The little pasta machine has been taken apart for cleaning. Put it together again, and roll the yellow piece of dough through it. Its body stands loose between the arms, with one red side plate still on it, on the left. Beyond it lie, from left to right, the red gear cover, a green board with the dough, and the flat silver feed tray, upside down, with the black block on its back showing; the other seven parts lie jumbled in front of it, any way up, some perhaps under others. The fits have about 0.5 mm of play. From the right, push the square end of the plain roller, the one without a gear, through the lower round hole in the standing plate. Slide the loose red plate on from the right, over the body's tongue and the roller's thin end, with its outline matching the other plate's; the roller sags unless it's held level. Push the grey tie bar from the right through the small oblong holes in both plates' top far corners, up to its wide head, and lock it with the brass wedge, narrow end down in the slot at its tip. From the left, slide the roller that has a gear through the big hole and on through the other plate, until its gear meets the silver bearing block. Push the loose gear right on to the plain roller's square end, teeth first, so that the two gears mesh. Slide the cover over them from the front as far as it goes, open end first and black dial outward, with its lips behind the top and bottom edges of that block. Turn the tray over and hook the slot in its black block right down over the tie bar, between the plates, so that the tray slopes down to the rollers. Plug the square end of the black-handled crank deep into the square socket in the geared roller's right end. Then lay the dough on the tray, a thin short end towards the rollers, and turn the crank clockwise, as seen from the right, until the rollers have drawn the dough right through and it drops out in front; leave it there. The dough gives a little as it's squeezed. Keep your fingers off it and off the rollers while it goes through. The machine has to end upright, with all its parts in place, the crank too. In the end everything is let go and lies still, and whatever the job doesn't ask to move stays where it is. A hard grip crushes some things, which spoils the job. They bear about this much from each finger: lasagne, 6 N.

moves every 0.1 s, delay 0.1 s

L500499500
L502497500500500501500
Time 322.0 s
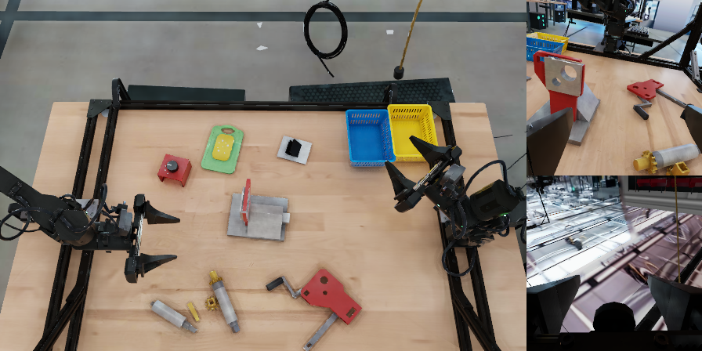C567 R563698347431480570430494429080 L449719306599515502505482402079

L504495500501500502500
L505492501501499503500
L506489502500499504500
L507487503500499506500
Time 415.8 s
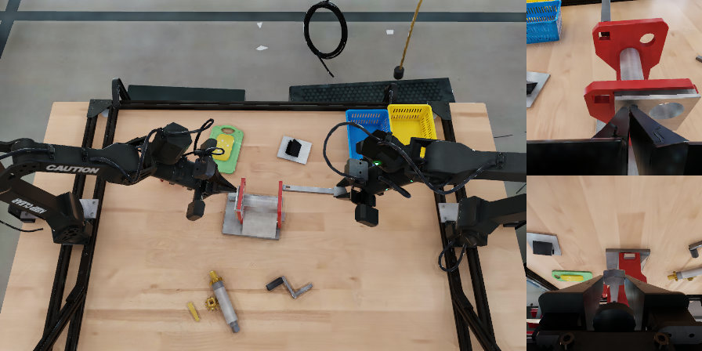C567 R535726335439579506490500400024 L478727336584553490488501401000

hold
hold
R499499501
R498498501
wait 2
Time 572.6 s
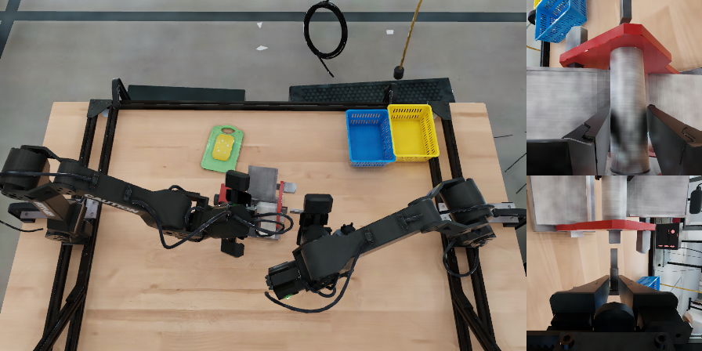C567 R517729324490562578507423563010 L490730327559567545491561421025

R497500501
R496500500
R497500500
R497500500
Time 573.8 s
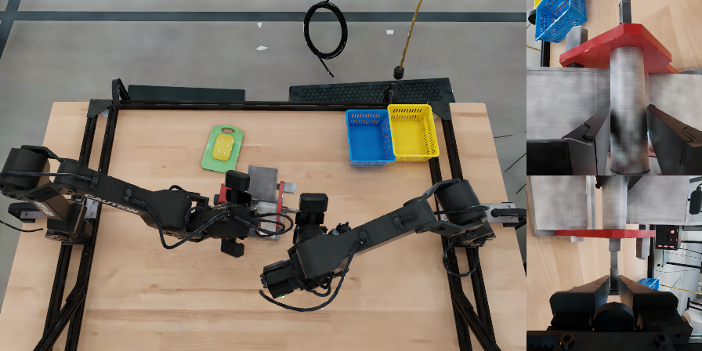C567 R516729325490562578506422563010 L490730327559567545491561422025

hold
R499500500497500500491
R499500500493501500491
R500501500491500501491
R500500500491500501491
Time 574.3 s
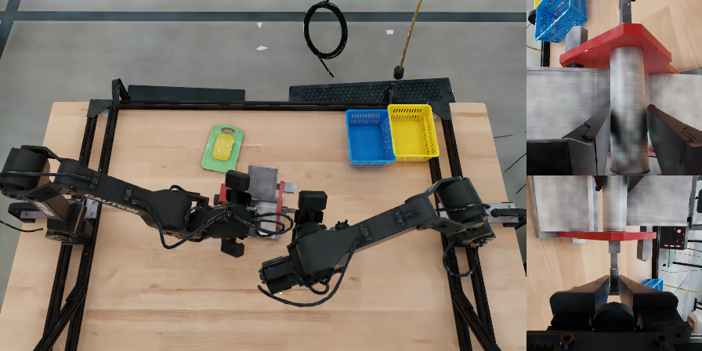C567 R515729325491567574507426567010 L490730327559567545491561422025

R500500500495500500491
hold
R501500500507500499491
R501500500514500498491
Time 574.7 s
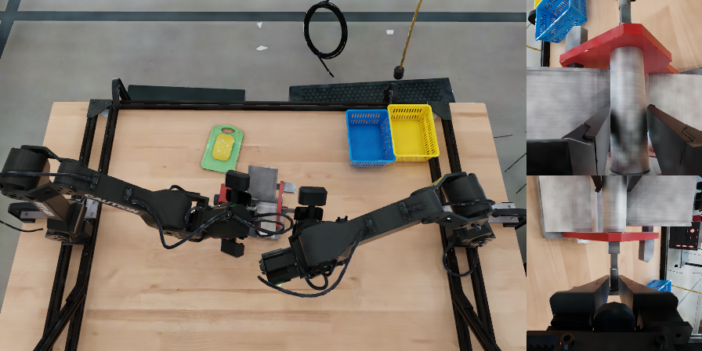C567 R515729325490570571507430571010 L490730328559567545491561422025

R500500500517500498491
R500500500517500498491
R500500500510500499491
R500500500504500500491
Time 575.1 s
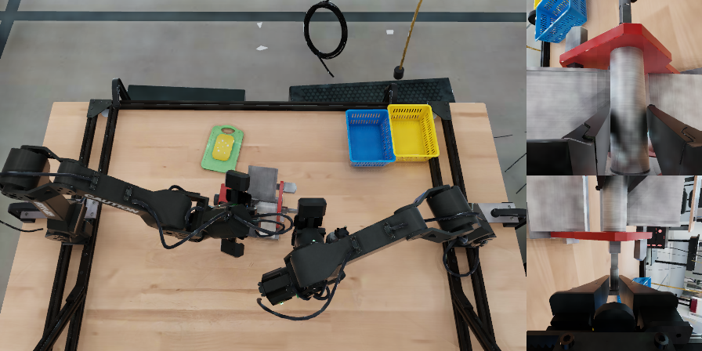C567 R515729325491554584506416554010 L490730327559567545491561422025

R501500500493500500491
R500500500486500502491
R500500500489500501491
R500500500497500500491
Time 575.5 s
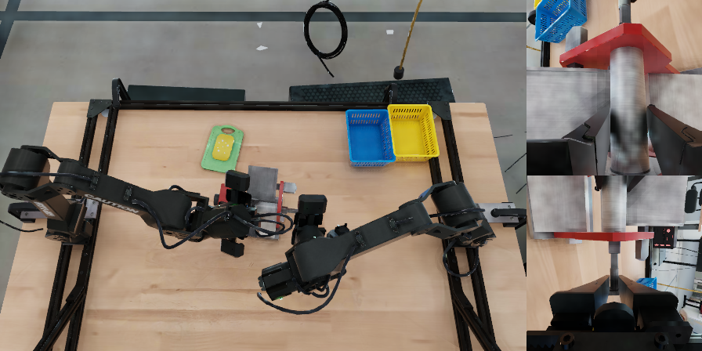C567 R515729325491561579507422562010 L490730327559567545491561422025

hold
hold
hold
hold
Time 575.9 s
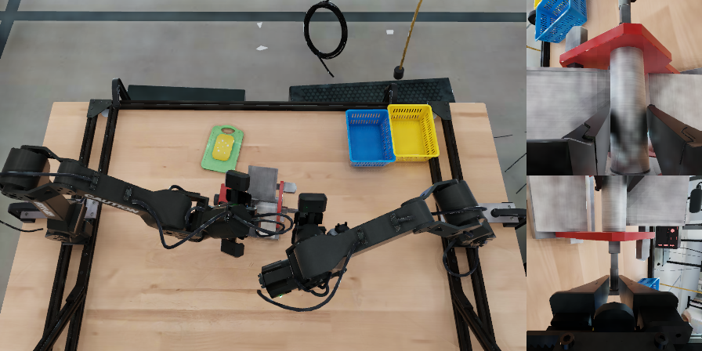C567 R515729325491562578507422563010 L490730327559567545491561422025

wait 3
R499500500
R497500500
R496500500
R497500500
R497500500
R497500501
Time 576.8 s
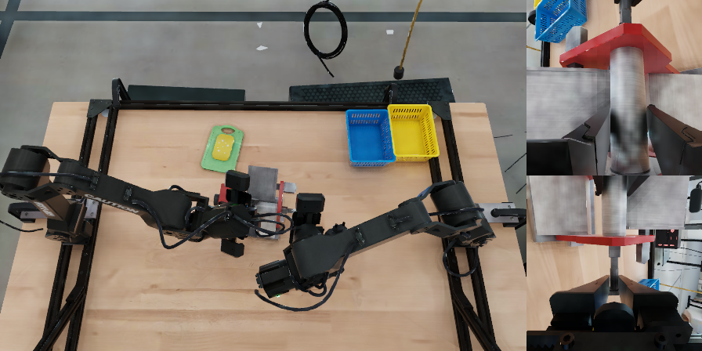C567 R514729325491562578507422563010 L490730327559567545491561422025

R497499500
R497499500
R497500500
R497500501
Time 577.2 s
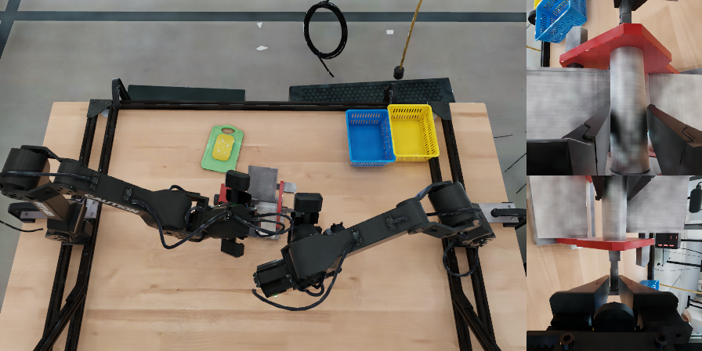C567 R513729325491562578507422563010 L490730327559567545491561422025

R496500500
R496499500
R496500500
R498500501
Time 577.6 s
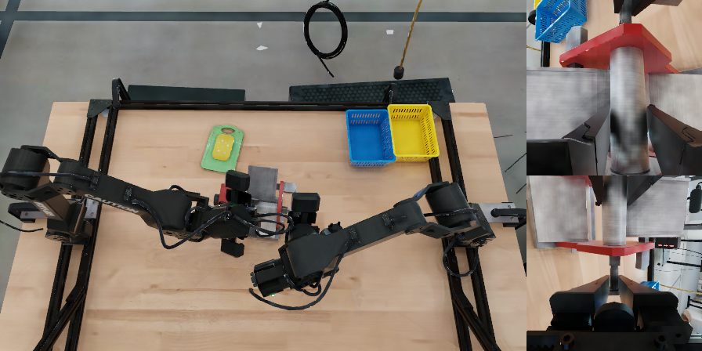C567 R511729325491562578507422562010 L490730327559567545491561422025

R498500500
R498500500
R498500500
hold
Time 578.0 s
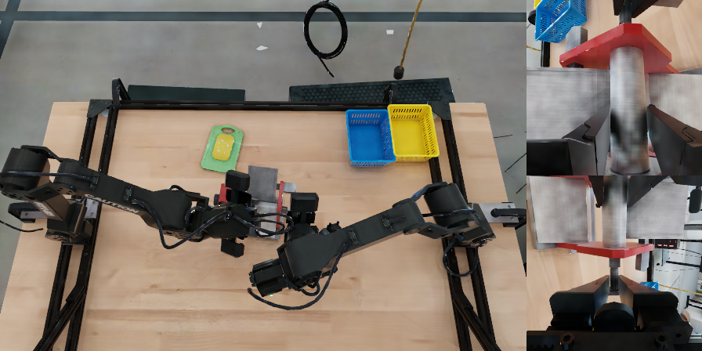C567 R511729325492562578506422562010 L490730327559567545491561422025

hold
hold
R500500500
R500500500
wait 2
R500500500500500500527 L500499500500500500516
R500500500500500500527 L499500500500500500516
R500500500500500500521 L500500500500500499514
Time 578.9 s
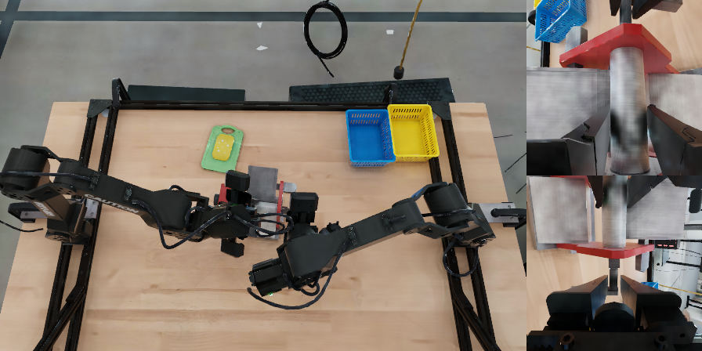C567 R511729325491562578507422562023 L490730327559567545490561421031

hold
hold
hold
hold
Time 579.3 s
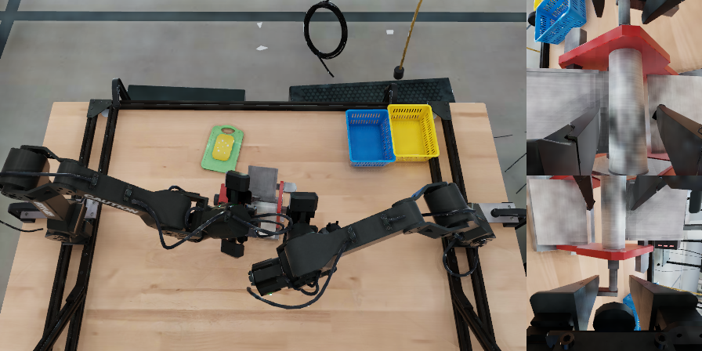C567 R511729325491562578507422562035 L491730327560567545491561421039

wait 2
R501492492 L494491495
R502484484 L487483491
R502476484499500502500 L487476491
R502473489499500503500 L491473494
R501483495 L496483497
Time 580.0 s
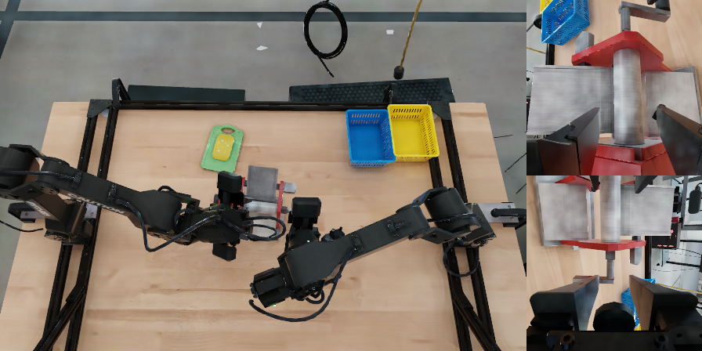C567 R511723320491562578507422563035 L487723324560567545490561422039

R500494498 L499494500
hold
hold
hold
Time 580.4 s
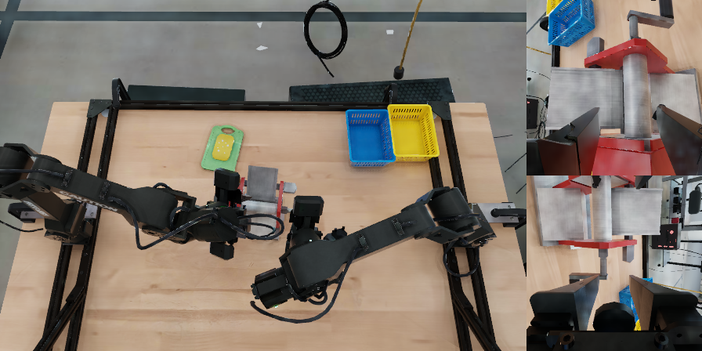C567 R511720319490562578509423563035 L486719324560566545491561422039

hold
R502501499
R507505494499499501500
R514511489497498502500
R521516485496498503500
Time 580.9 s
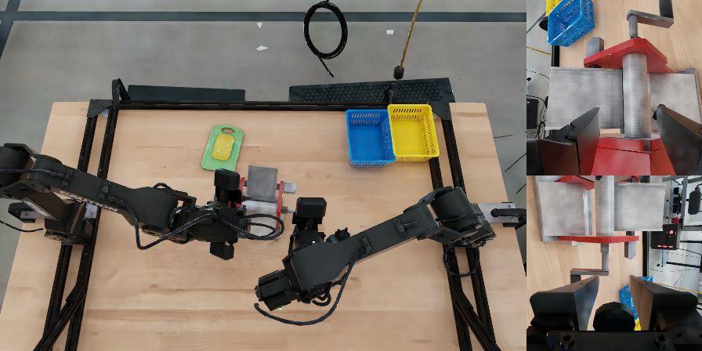C567 R514721318489563577507423563035 L486720324560566545491561422039

R525519485496498503500
R527520486496497502500
R527520489496497502500
R523516492496498502500
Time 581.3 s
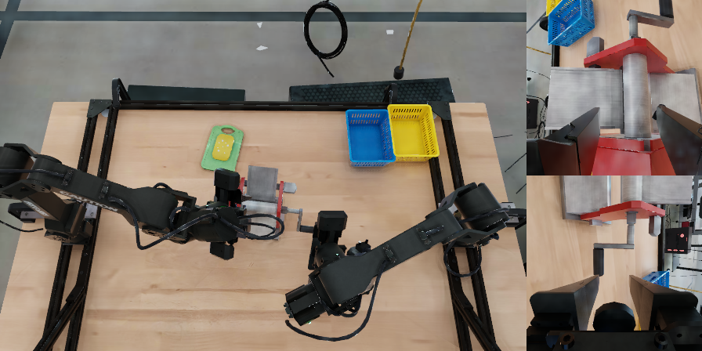C567 R524728313484566573507427568035 L486720324560566545491561422039

R514510496497499501500
R506504499
hold
hold
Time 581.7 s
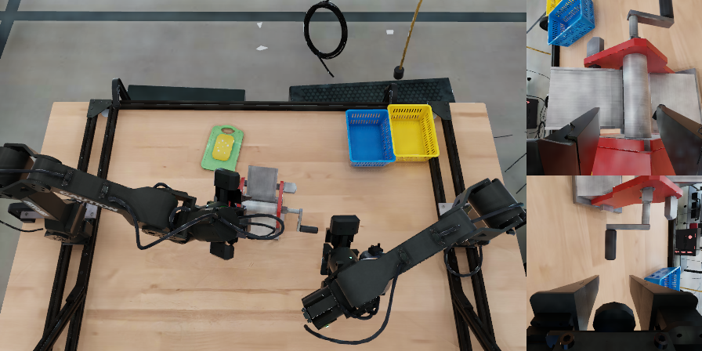C567 R529732311482569571508429570035 L486720324560566545491561422039

hold
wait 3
L500488500500500501520
L499475500500500501520
L499467500500500500512
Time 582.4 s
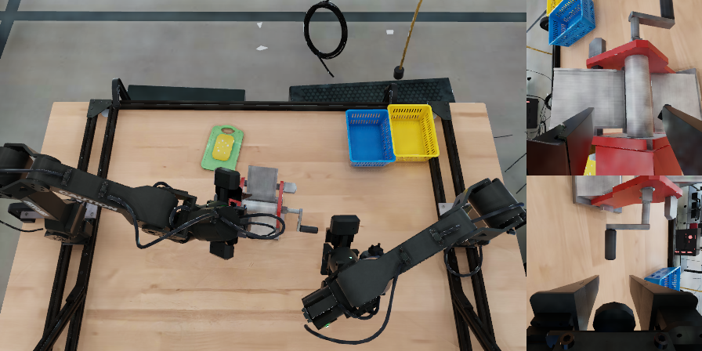C567 R529732311482569571508429570035 L486717324559567545490561422052

L499468500
L499481500
L500493500
hold
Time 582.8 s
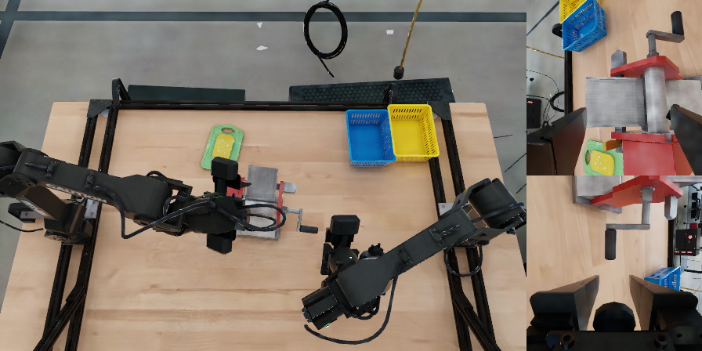C567 R529732311482569571508429570035 L486707324559567545490561422059

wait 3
L500500503498498500500
L502499512495493500500
L503497525489486500500
L502495537485479500500
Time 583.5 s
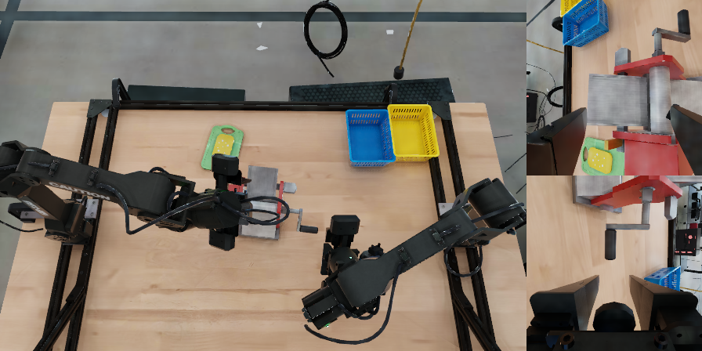C567 R529732311482569571508429570035 L487707327556569546496558418059

L500494545481473499500
L496494549480468499500
L491494551479466498500
L486494550480466498500
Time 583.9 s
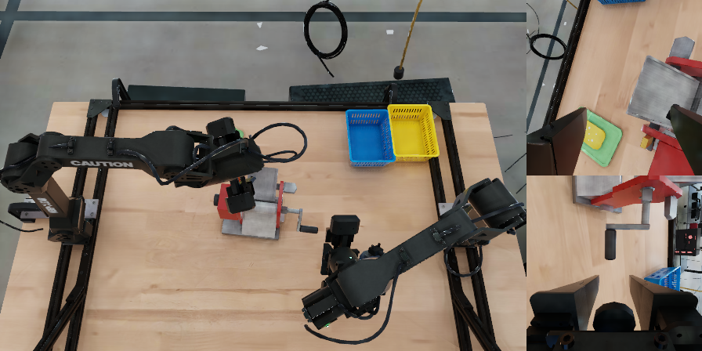C567 R529732311482569571508429570035 L486705345539580546531535412059

L483495546482467498500
L483496539485471498500
L485497529488477498500
L490498516492486499500
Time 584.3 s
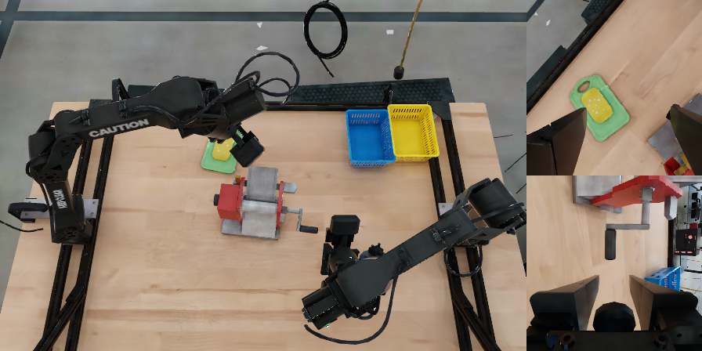C567 R529732311482569571508429570035 L479703362522589540568515428059

L496499506497494500500
hold
hold
hold
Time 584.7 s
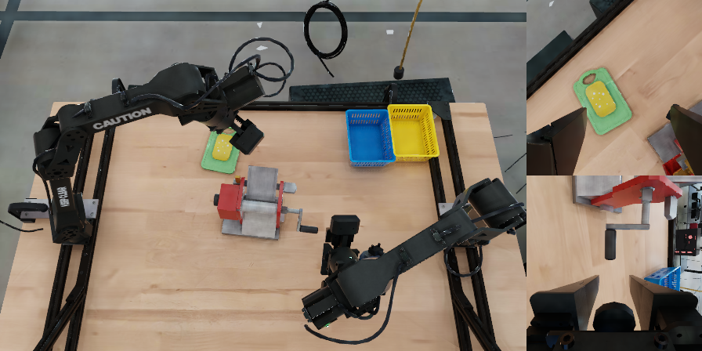C567 R529732311482569571508429570035 L477702365519591538574512434059

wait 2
L501510504498497500500
L501534515495489499500
L497565528491480498500
L488586534488473498500
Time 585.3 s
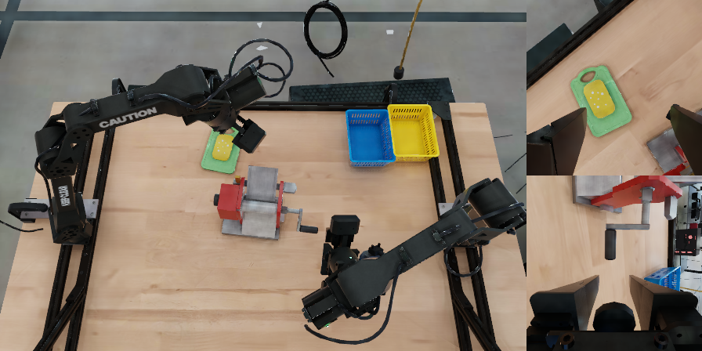C567 R529732311482569571508429570035 L477711369517592536580508441059

L479590531487472498500
L474577523489475499500
L480550513493483499500
L490520505497493499500
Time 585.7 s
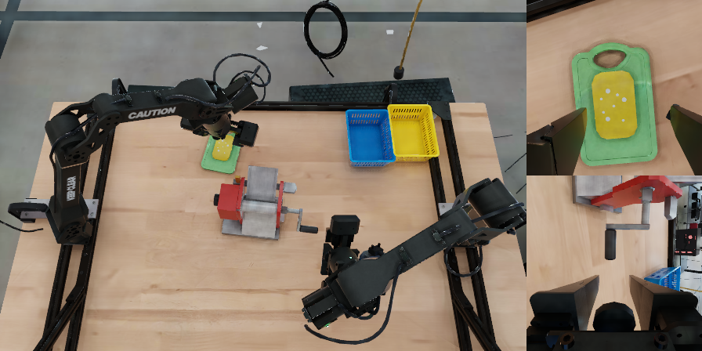C567 R529732311482569571508429570035 L468743379507596526596500473059

L499504501
hold
hold
hold
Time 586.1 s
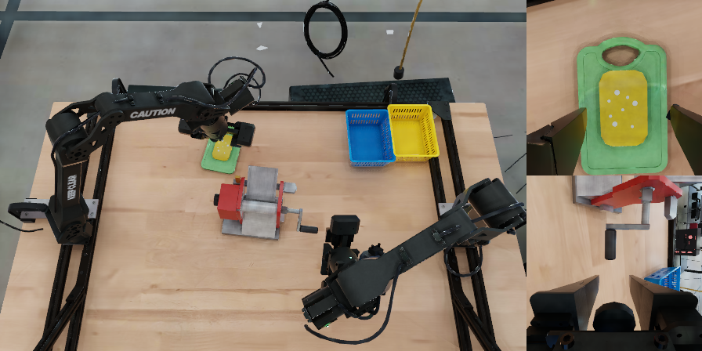C567 R529732311482569571508429570035 L467746380507597525597499476059

hold
L501510503
L502528507500499500500
L502534508
L500520504
L500505501
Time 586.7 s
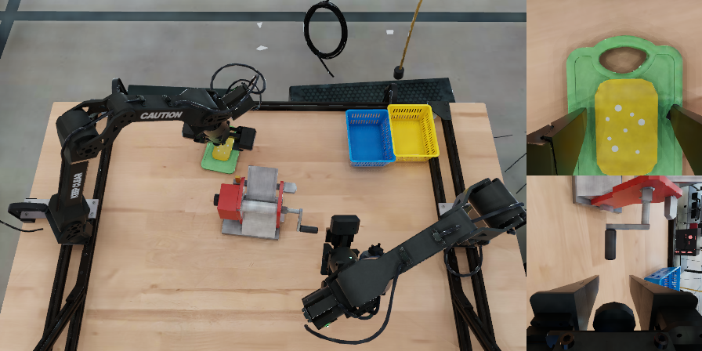C567 R529732311482569571508429570035 L467755382507597525597499477059

hold
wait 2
L499500500500500500495
L499499500500500500495
L500500500500500500495
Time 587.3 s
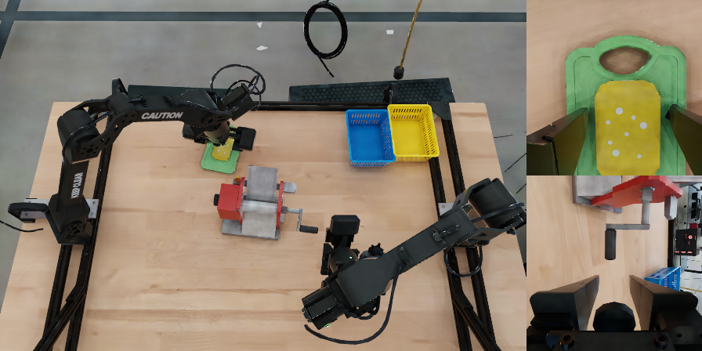C567 R529732311482569571508429570035 L467756382507597525597499477056

L500500500500500500495
L500500500500500500495
L500500500500500500495
L500500500500500500495
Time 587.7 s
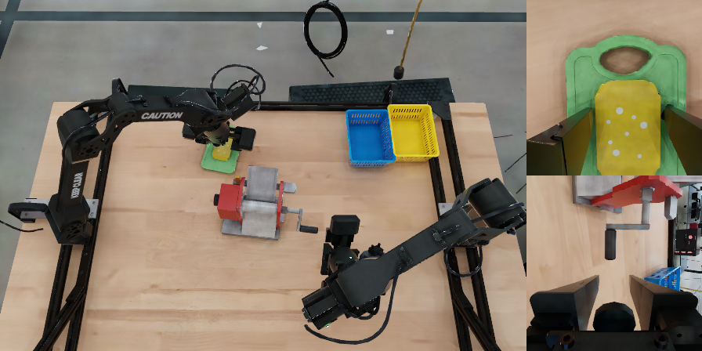C567 R529732311482569571508429570035 L467756382507597525597499477050

L501500500500500500495
hold
hold
hold
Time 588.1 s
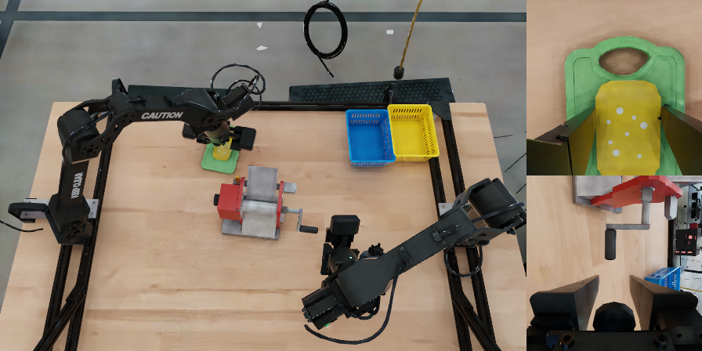C567 R529732311482569571508429570035 L467756382507597525597499477046

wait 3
L500484500
L499467500
L500454500
L498451499
L499470499
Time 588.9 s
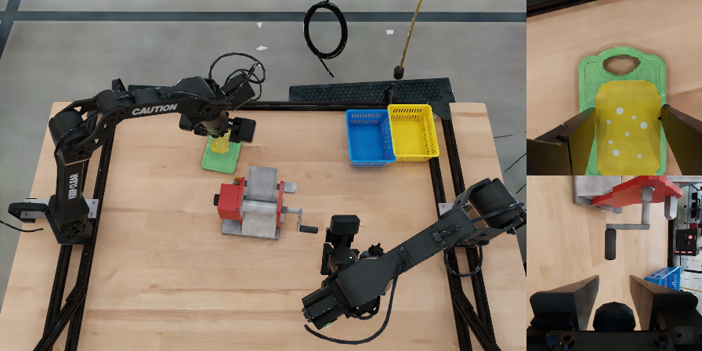C567 R529732311482569571508429570035 L467743382507597524597499477046

L499490499
hold
hold
hold
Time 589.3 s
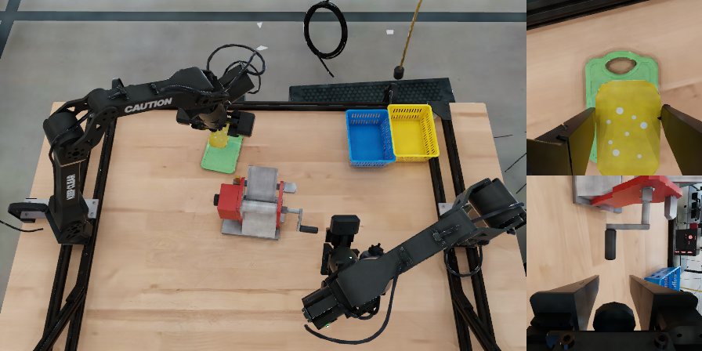C567 R529732311482569571508430570035 L467738382507597525597499477046

hold
L503496499502499501500
L510485493506497502500
L518470484513494501500
L524455476519492499500
L526445468523491497500
